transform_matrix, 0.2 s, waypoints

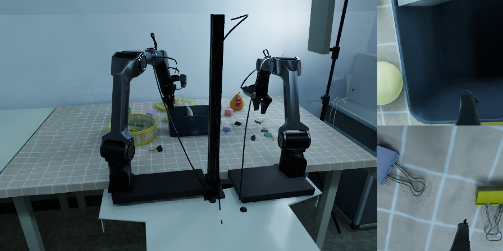R 420 -341 73, 0 -1 -100, 97 23 0, 51. L 382 92 138, 13 -21 -97, -98 15 -16, 48. Camera -801 186 565, 90 -13 -41, -14 -99 0
right matrix: -0.227 0.974 -0.004 0.420 0.974 0.227 -0.005 -0.341 -0.004 -0.005 -1.000 0.073; gripper: 0.051
left matrix: -0.175 -0.976 0.126 0.382 -0.966 0.146 -0.213 0.092 0.190 -0.159 -0.969 0.138; gripper: 0.048

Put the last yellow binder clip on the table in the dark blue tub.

right matrix: -0.227 0.974 -0.003 0.420 0.974 0.227 -0.006 -0.341 -0.005 -0.005 -1.000 0.073; gripper: 0.052
left matrix: -0.201 -0.972 0.119 0.380 -0.971 0.183 -0.152 0.140 0.126 -0.146 -0.981 0.133; gripper: 0.049
